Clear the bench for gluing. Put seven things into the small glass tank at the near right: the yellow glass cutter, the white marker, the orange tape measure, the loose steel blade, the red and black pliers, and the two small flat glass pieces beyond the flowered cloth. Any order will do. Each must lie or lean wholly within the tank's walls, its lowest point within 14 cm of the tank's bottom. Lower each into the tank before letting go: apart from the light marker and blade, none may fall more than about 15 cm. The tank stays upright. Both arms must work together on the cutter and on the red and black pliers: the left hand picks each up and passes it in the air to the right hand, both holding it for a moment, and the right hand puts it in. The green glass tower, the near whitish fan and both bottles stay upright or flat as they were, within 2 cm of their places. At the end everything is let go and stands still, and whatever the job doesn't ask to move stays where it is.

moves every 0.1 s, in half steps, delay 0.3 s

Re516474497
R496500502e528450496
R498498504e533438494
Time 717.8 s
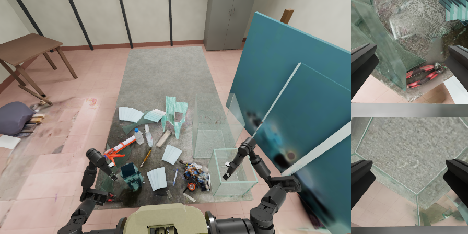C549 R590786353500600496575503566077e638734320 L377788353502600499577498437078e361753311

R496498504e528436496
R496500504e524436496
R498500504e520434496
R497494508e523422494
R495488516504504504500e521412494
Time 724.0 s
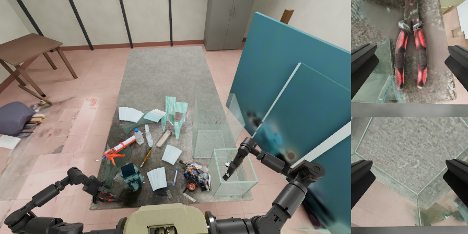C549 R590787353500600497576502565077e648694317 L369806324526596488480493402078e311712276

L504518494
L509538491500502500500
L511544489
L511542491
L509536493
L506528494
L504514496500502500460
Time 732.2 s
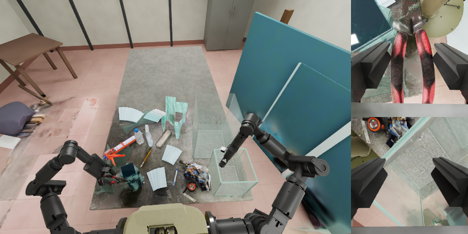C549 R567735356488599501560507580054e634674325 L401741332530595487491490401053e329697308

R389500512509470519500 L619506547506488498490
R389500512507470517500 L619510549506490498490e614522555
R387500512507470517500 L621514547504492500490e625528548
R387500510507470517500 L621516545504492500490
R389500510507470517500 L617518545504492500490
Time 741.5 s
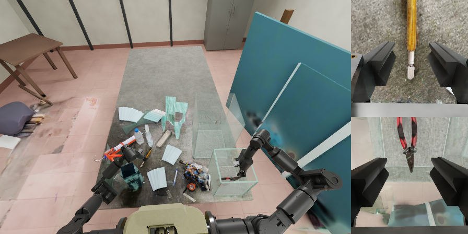C549 R598761353500600499496501600051e651686312 L425804395511596525592500460042e378748321

R388444526516504495460
R378464527516506495478
R373482529514504495500
R371494528514504495500
R373506533514504495500
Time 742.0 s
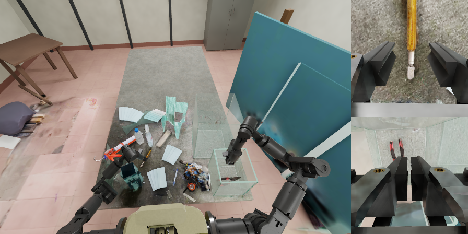C549 R575739359503600508501491600002e633674325 L425804395511596525592500460042e378748321

R375512537514504495500
R380526547516506495500
R386540554516506495500
R403558561518506495500
R417570568518508495500
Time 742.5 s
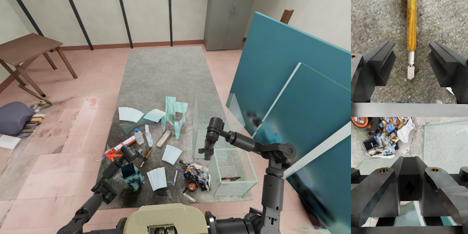C549 R542739368507597522506477597000e603668338 L425804395511596525592500460042e378748321

R442586574516508495500
R460596577516508495500
R480602577516508495500
R494604576514506495500
R504608575512506495500
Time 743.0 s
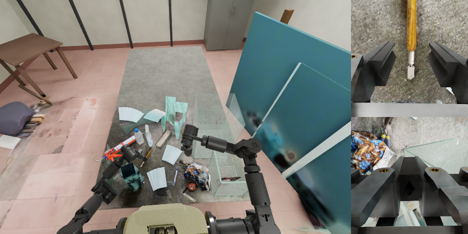C549 R521757387513592537512462592000e578676343 L425804395511596525592500460042e378748321

R512608575512506495500
R513606573512506497500
R513604571514506497500
R510590559512504497500
R508576549508504497500
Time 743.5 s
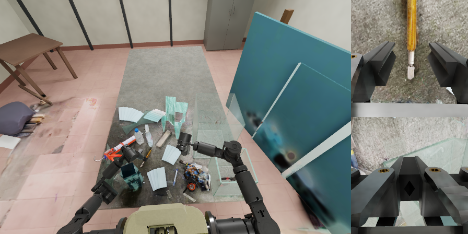C549 R521784408520586547517449585000e569693346 L425804395511596525592500460042e378748321

R505554535504504498500
R502534522504502500500
R499518510
R500506502
hold
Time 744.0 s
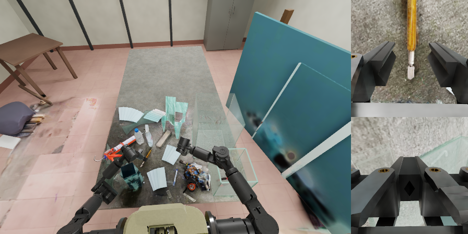C549 R523803421524581553519442579000e561708344 L425804395511596525592500460042e378748321

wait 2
R505514510
R509530519
R508534521
R507532519
R507526515
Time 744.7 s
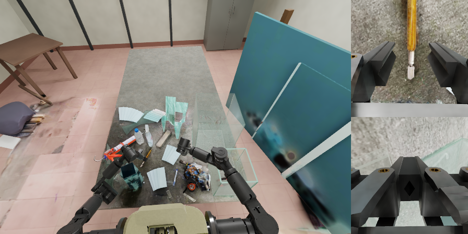C549 R524807424524581554519441579000e560711343 L425804395511596525592500460042e378748321

R505522512
R502512494500504500500
R502504476498508502500
R500500470498508504500e518510505
R498500470498510504500e518512503
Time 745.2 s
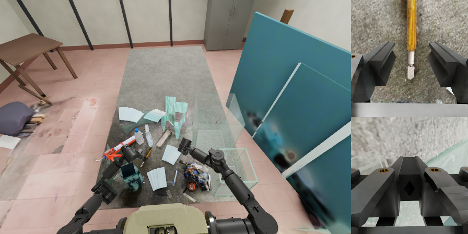C549 R526813428524581554520441578000e557716342 L425804395511596525592500460042e378748321

R500500472498510504500
R496502470498508504500
R494502471498508502500
R494500475496508502500
R495500488
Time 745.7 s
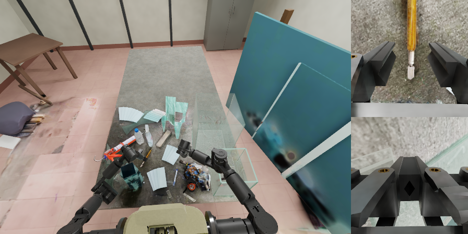C549 R525813420526582551528443578000e559717342 L425804395511596525592500460042e378748321

hold
hold
hold
hold
R498500494
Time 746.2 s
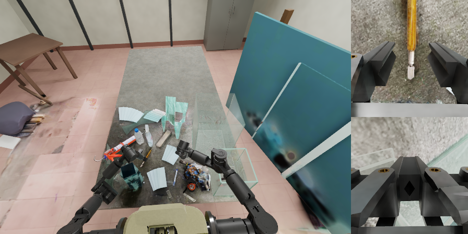C549 R524814416527584548532445577000e559717342 L425804395511596525592500460042e378748321

R497500490
R497500490
R499498492
R495476492494484494500
R493456489489470487500
R493464487485456483500e529482512
R491480483480444476500e527490510
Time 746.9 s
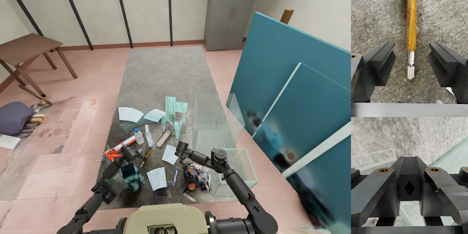C549 R523813413526584548529446579000e559717342 L425804395511596525592500460042e378748321

R494488479478440474500
R490492473478440476500
R490494473478440476521
R490494473480440474521
R490494473480442474540
